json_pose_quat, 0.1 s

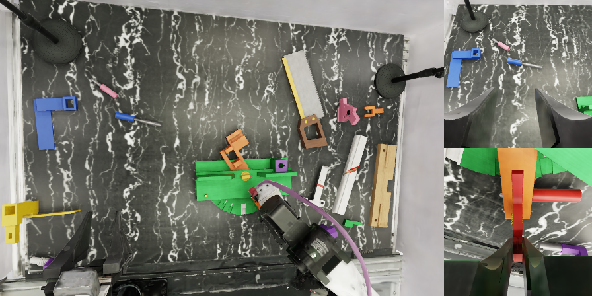R 202 -105 63, -6 -3 -100, 56 -83 -1, 9. L 304 303 267, 97 1 -26, 1 -100 0, 42. Camera 458 179 723, -6 -18 -98, 2 -98 18
{"right": {"position": [0.202, -0.105, 0.063], "rotation": [0.006, 0.955, 0.296, -0.034], "gripper": 0.009}, "left": {"position": [0.304, 0.303, 0.267], "rotation": [0.002, -0.794, -0.005, -0.608], "gripper": 0.042}}

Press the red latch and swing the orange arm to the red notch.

{"right": {"position": [0.213, -0.108, 0.065], "rotation": [0.006, 0.945, 0.325, -0.037], "gripper": 0.000}, "left": {"rotation": [0.001, -0.794, -0.004, -0.608], "gripper": 0.044}}
